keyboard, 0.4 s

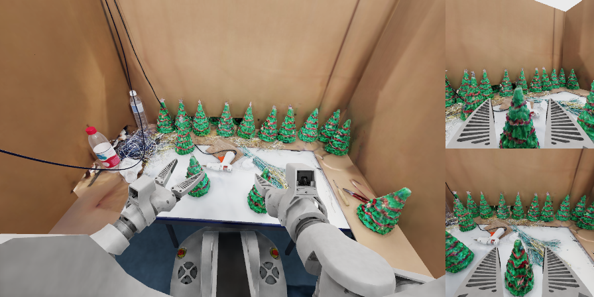R 151 408 359, 1 46 89, 100 1 -1, 89. L -119 447 439, 50 3 87, 87 0 -50, 107. Base. Camera 595, 0 63 77, 100 0 0

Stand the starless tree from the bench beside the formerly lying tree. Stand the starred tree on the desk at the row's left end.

R> d52 r6 s16 i4 e5 j3 L> a24 r27 w4 k3 e1
